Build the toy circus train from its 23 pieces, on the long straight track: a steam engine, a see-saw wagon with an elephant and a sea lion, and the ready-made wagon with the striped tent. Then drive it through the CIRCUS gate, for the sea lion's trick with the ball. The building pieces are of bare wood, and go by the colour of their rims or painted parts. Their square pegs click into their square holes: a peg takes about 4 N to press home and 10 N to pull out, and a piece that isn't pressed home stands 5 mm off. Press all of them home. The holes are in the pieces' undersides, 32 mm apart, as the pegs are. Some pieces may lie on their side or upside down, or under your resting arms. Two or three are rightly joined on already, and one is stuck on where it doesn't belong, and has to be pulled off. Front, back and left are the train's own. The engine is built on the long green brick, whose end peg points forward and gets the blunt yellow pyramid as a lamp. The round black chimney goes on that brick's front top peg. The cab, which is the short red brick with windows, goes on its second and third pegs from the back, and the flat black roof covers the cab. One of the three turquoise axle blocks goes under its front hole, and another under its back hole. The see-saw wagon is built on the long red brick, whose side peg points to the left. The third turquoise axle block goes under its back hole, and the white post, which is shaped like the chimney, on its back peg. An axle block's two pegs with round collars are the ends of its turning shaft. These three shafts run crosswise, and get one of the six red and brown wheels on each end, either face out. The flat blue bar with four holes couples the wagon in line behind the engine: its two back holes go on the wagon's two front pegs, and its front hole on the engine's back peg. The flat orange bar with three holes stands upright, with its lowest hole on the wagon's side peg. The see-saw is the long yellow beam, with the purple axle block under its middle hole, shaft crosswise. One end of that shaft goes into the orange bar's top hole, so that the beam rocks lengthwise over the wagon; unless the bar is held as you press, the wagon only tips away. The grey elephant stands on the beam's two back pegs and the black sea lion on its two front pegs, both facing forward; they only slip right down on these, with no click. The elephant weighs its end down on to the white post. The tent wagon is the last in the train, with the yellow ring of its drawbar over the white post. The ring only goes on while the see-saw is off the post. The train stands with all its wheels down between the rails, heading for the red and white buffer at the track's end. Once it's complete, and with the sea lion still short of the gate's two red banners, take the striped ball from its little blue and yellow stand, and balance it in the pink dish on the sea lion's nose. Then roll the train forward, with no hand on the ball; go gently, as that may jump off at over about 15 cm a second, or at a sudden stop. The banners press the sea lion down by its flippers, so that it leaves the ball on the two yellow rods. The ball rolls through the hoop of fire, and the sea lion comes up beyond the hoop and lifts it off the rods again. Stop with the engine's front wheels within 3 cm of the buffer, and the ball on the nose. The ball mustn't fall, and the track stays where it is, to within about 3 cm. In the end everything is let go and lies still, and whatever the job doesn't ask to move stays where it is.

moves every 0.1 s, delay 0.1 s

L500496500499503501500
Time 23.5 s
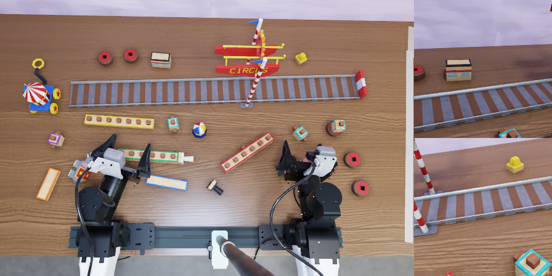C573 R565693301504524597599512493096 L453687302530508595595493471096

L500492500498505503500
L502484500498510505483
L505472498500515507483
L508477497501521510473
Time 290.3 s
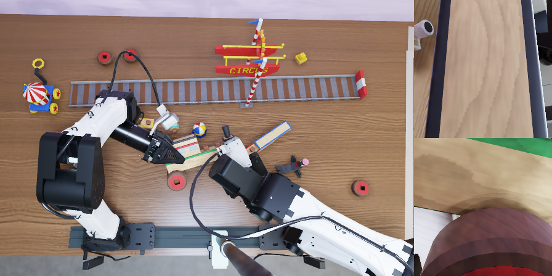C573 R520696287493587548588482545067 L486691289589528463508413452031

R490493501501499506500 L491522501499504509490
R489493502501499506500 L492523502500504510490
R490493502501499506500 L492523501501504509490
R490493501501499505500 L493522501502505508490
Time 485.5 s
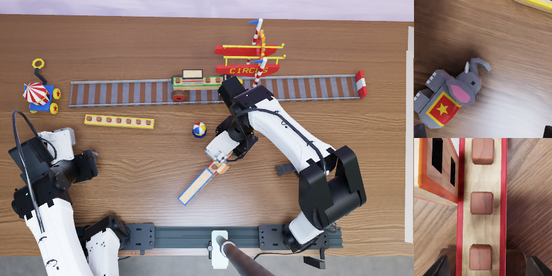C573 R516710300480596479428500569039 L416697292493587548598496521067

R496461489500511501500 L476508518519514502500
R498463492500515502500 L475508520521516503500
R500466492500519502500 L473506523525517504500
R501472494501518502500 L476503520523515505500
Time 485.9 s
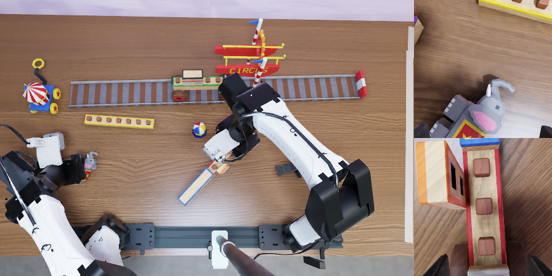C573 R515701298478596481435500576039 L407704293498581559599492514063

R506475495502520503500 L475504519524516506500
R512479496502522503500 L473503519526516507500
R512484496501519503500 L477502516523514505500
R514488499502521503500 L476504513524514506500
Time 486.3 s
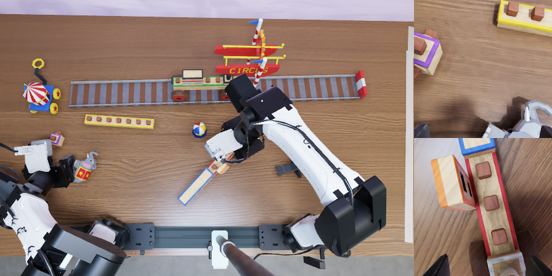C573 R517696296474596486450499586039 L397710295504570572599489505063

R514490500502522503500 L474504511526515507500
R512491500502519503500 L476502508523512506500
R512489502503520504500 L473501505523512507500
R512490503504521504500 L470499503525513509500
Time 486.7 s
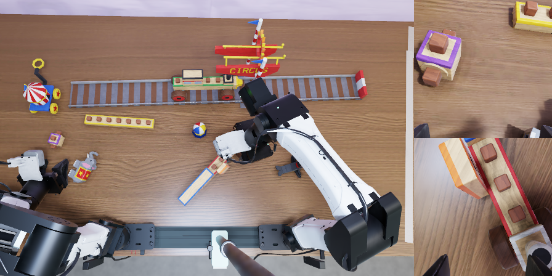C573 R522695295472595490467500594039 L390717295511557581599487496063

R511491502504519503500 L473499502523511507500
R512491503504521503500 L479505505522511505500
R514491504504523504500 L486507511522511504500
R518493504504527503500 L493505521521510502500
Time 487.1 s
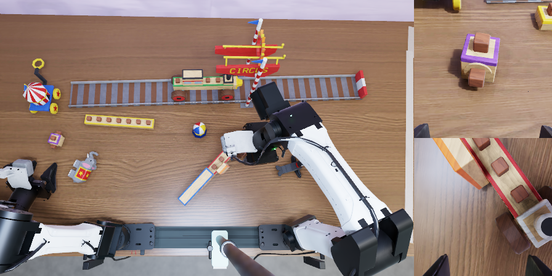C573 R526694294469595496485499599039 L380722295514544589599495486063

R519492504505528503500 L502501527519508501500
R517491505505529503500 L507493526515505501500
R519492506505529503500 L507491525512504501500
R520493507505530502500 L505493516509502498500
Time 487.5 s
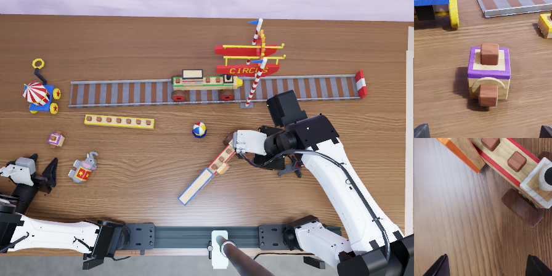C573 R532694293468595504511499599039 L379725301519533592598501479063

R521494507505530502500 L503494509507501497500
R520494507506530502500 L503495506506501496500
R521494507506530502500 L506496504505502495500
R521494508506530502500 L508497504504502494500
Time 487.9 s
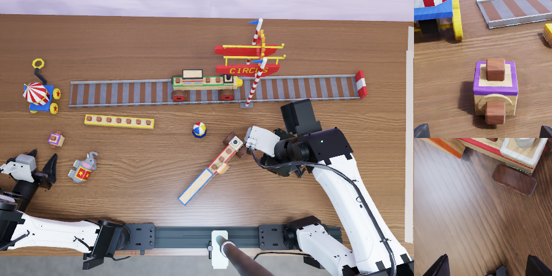C573 R538694292469594514538499593039 L378724303518530594598504480063

R521493508506530501500 L508497503504502494500
R522494508506530501500 L507498503503502495500
R522494508506530501500 L505498502502502497500
R523494508506531501500 L504499501
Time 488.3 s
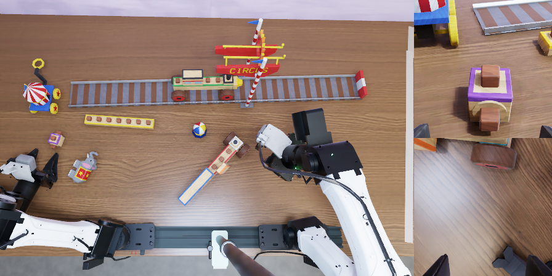C573 R544695292473594522562499579039 L379724304520527594598501479063

R524493508506531501500
R524493508506530501500
R525493508507530501500
R525493508507530501500
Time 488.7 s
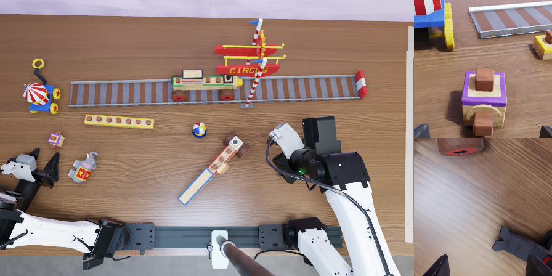C573 R550695292480594529581500559039 L380724304522526594598499478063

R526493508507531501500
R527493508507531501500
R528493508507531500500 L498500500
R528493508507530500500 L498500500
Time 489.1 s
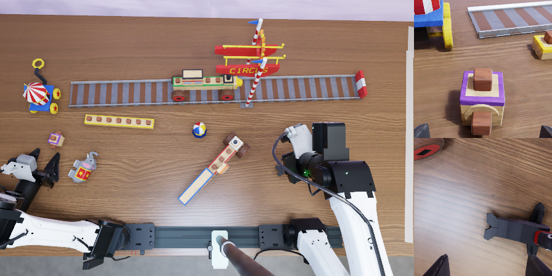C573 R557695291488593534594500534039 L380724304522526594597499478063

R529492508507529500500 L498500501
R522492508507522499500
R521492507507520499500
R519492507507517499500
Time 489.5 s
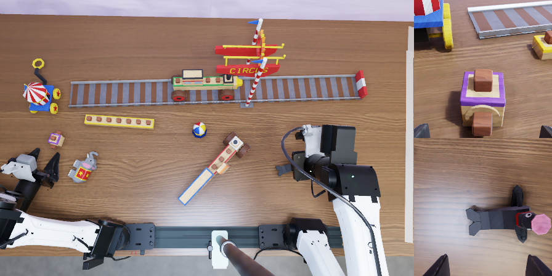C573 R563695291495593536600502510039 L380724304522526594597499477063

R520492507507517498500
R518492508507515498500
R516492508507513498500
R517492508508512498500
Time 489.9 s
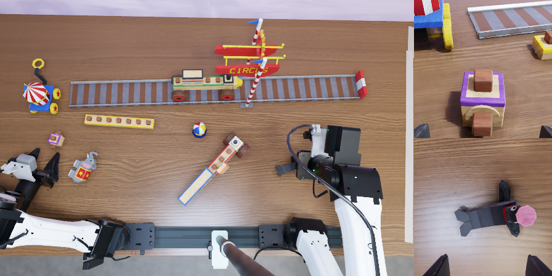C573 R567696290499593536600502496039 L380724304522526594597499477063

R514491508508510497500
R513491508507509497500
R513491508507509497500
R513491508507508497500
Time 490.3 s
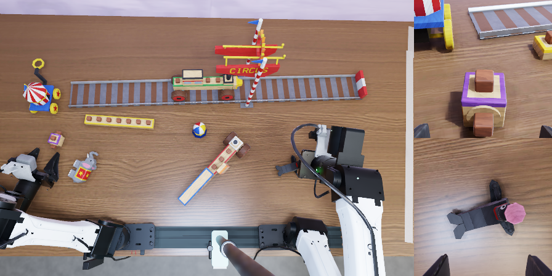C573 R569696290501593536599503489039 L380724304522526594597500478063

R511491508507506497500
R509491508507504497500
R508491508507503496500
R507491508507503496500
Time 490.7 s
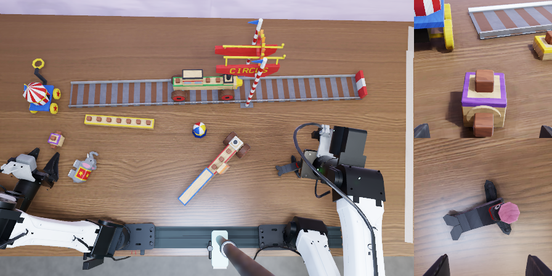C573 R570696290502593536599503485039 L380724304522526594597499478063

R507491508507503496500
R506492507506503497500
R504495505504502498500
R502498503
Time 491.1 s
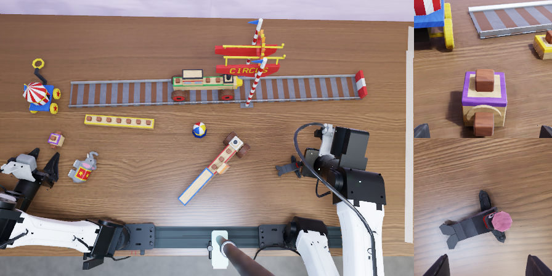C573 R571694292506591541599501483039 L380724304522526594597499478063

R501499502
hold
hold
hold
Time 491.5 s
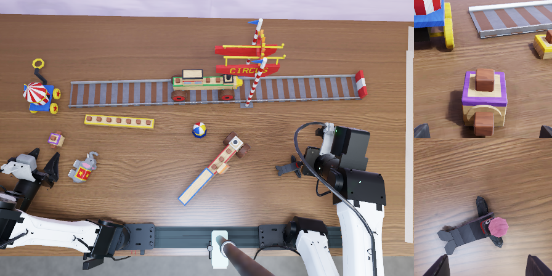C573 R572694292507590542598501482039 L380724304522526594597499478063

L500500502
L501501504
L501501506
L502503507
L503504506
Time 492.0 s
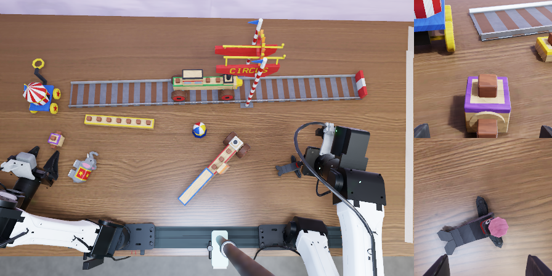C573 R572694292507590542598501482039 L380723305522526594597501477063

L504504505
L503504505
L503503505
L503504505500500499500
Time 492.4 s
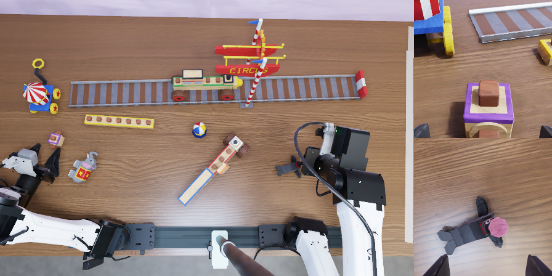C573 R572694292507590542598501482039 L380724308522526594597500477063

L503504505
L503504505
L503503506
L504503506
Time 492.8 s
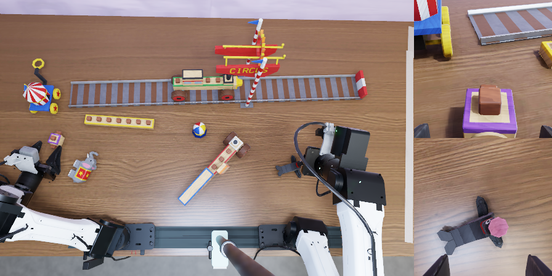C573 R572694292507590542598501482039 L380725310523526594597500476063

L504504506
L503504506
L503504506
L502503504
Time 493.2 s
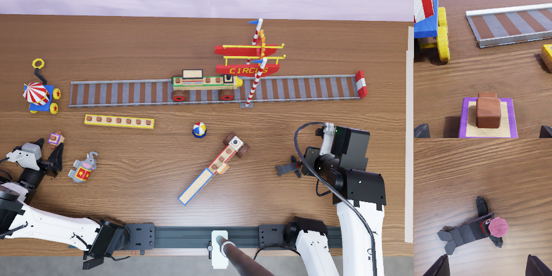C573 R572694292507590542598501482039 L381726312523526594597499476063

L502502501
hold
L501501498
L502502498
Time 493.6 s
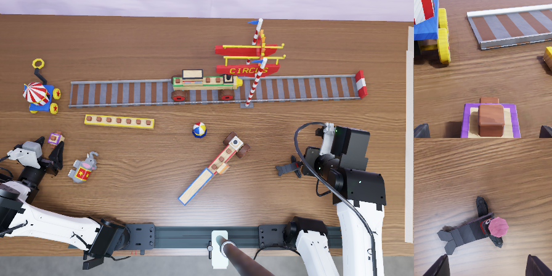C573 R572694292507590542598501482039 L381726313523526594597499477063

L502502498
L502501498
hold
hold
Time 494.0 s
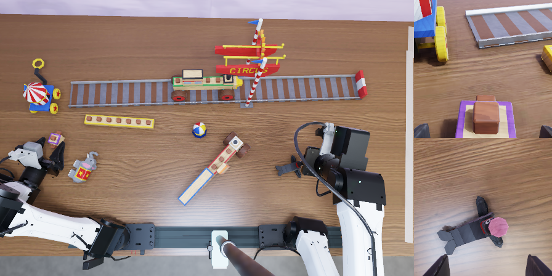C573 R572694292507590542598501482039 L382726313523526594597499477063

hold
hold
L499500500500500500460
L499500500500500500460
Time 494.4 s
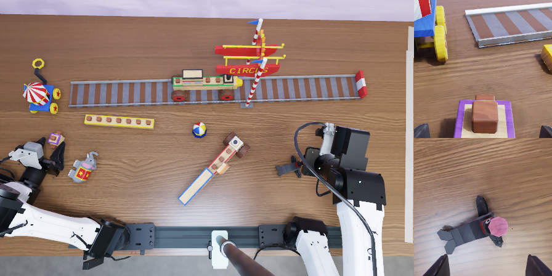C573 R572694292507591542598501482039 L382726313523526594597499477054

L499500500500500501460
L500500500500500500469
L500500500500500500470
L500500500500500500470
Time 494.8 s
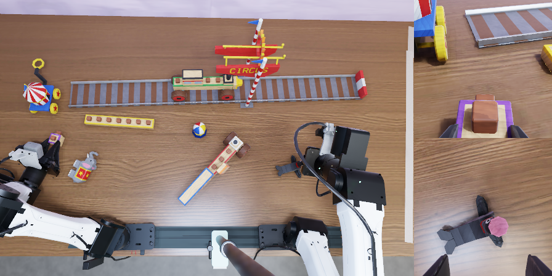C573 R572694292507591542598501482039 L382726313523526594597499477030

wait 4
R494500498500497500500
R487500496500493499500
R478500493500488498504
R473500490500485497500
R470502486500483496507
R469503484500482495505
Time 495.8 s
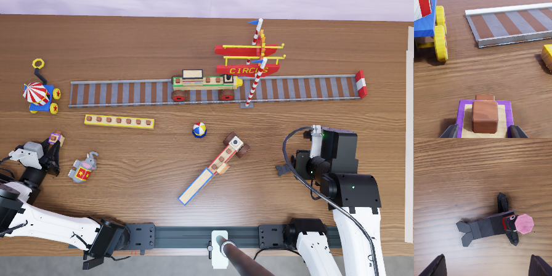C573 R564693291501590544600500498043 L382726313523526594597499477030

R469504484500481494508
R470503485500480494505
R472503487501481494500
R473503487502481494500
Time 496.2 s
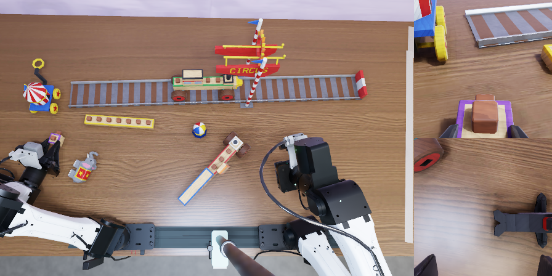C573 R551693286493590544597496524051 L382726313523526594597499477030

R472503487503481494500
R472502488504481494500
R470502489506482495500
R469502491506482495500
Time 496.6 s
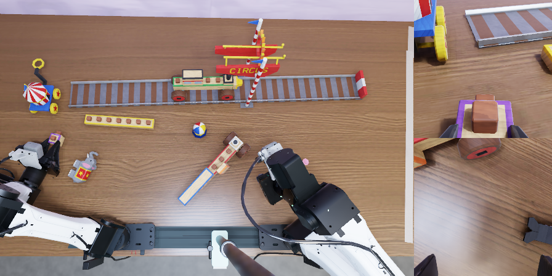C573 R540693281486589542586490549051 L382726313523526594597499477030

R466502493508483496500
R462502496509484497500
R472502500507490499500
R474504503507494500500
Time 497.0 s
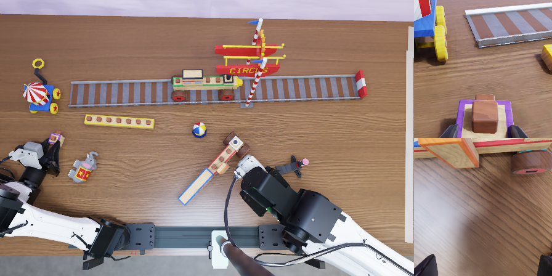C573 R528695276479588542571484569051 L382726313523526594597499477030

R476505506507496501500
R473506504508495501500
R480503505507497502500
R487504509506501502500
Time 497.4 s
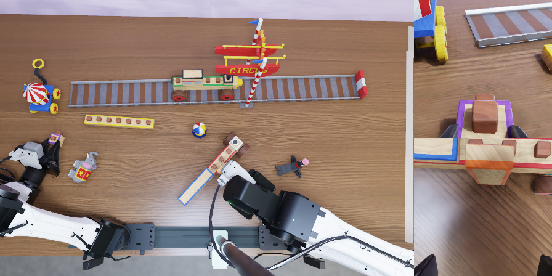C573 R521698275478588542564480574051 L382726313523526594597499477030

R492506513506504503500
R494509513505505502500
R495509512504504501500
R495506511504504502500
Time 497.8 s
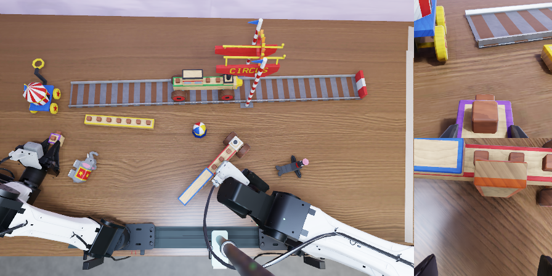C573 R518701276478587544564479574051 L382726313523526594597499477030

R496502510504504502500
R498503510504504502500
R498504510504504501500
R499507511504504501500
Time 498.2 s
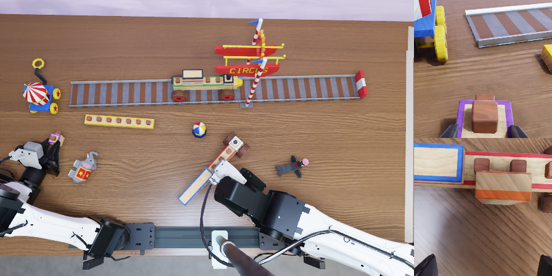C573 R517702277477586546565479573051 L382726313523526594597499477030

R499505510503504501500
R500502509503504501500
R500499507503503501500
R500499506503503501500
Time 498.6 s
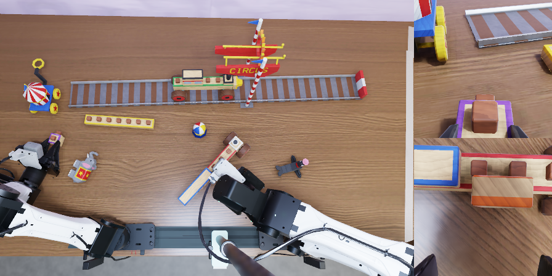C573 R516704279478586546566478572051 L382726313523526594597499477030

R500499506503503501500
R501499506503503501500
R501499505502502501500
R501500503
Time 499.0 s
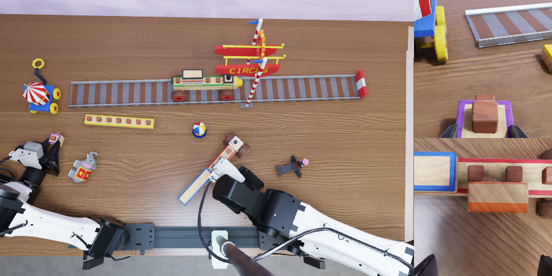C573 R516704279478585548567478571051 L382726313523526594597499477030

hold
hold
hold
hold
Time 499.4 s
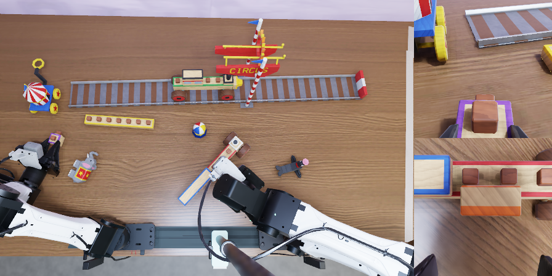C573 R516704280478585549568477570051 L382726313523526594597499477030

R499503501
R499506503
R498509505
R497510506
R495512507
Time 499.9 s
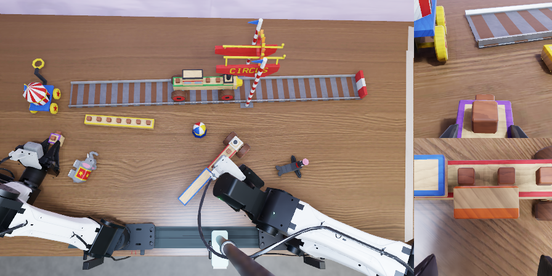C573 R517705281479585549569477568051 L382726313523526594597499477030

R493512507
R492513508
R491513507500497501500
R491512507500497501500
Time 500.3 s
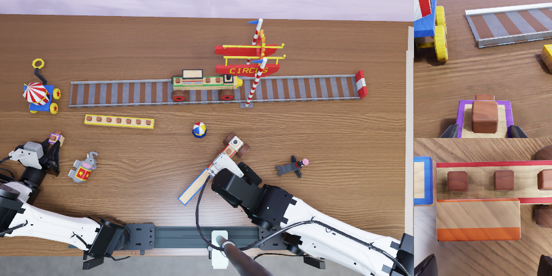C573 R517710284481585550570476567051 L382726313523526594597499477030

R491510506500496501500
R491508506500497502500
R491507505500497502500
R492507503499497502500
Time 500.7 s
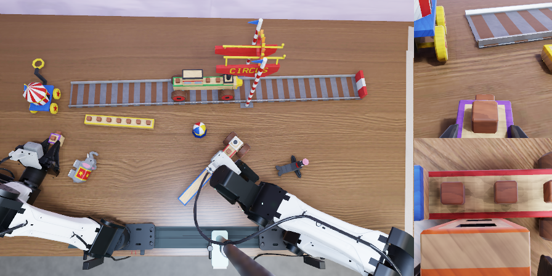C573 R516713286481584550570476567051 L382726313523526594597499477030

R493507502499497501500
R494507502499497501500
R494508503499497501500
R495506501499497501500
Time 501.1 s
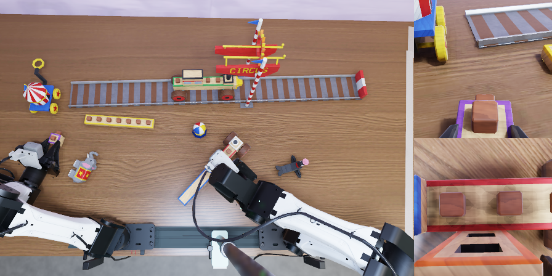C573 R515715288480584551570476567051 L382726313523526594597499477030

R495504500499497501500
R495501499499496501500
R495501498499497500500
R496502498498497500500
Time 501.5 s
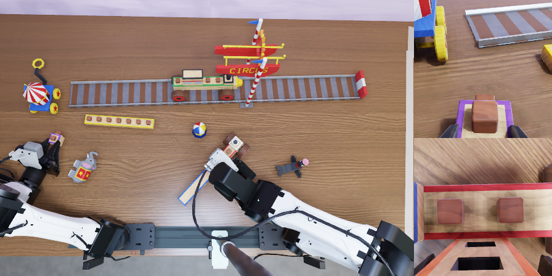C573 R514716288480584551570476567051 L382726313523526594597499477030

R497502498498497500500
R497501498499497500500
R497500499
hold
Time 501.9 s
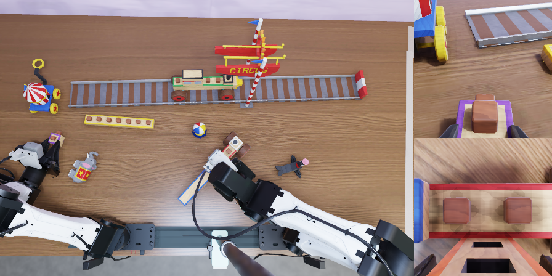C573 R514717288479584550568477569051 L382726313523526594597499477030

hold
R499499500500500500460
R500499500500500500460
R500499500500500500468
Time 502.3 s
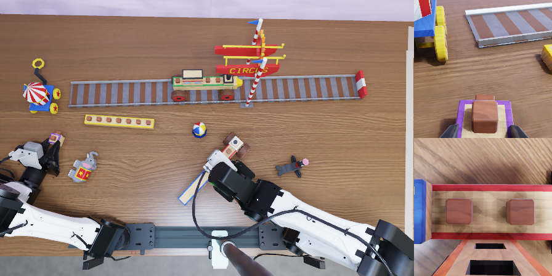C573 R514717288479584549568477570032 L382726313523526594597499477030

R500499500500500500471
R500499500500500500471
R500499500500500500471
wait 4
R500490500 L500490500
R500480500 L500481500
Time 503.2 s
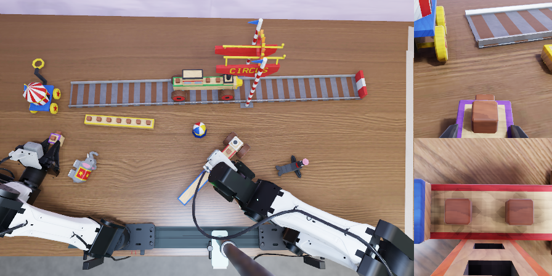C573 R514717288479584549568477570031 L382726313523526594597499477031

R500468500501496500490 L503465500499500502490
R498457502504493501490 L505451500499500505490
R497456506506489502490 L519455499499501506490
R499461508507486501490 L533468499498503506490
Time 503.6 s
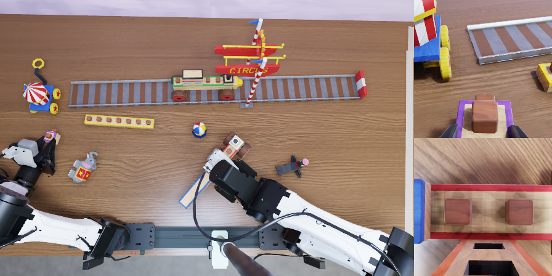C573 R514709287477585547564477573031 L382717313521527594597502478031

R501468508506484499490 L545483499497504504490
R500478506505488499490 L531491499497503502490
R498477508506487500490 L528490500499503504490
R497474510507486501490 L529490500500503506490
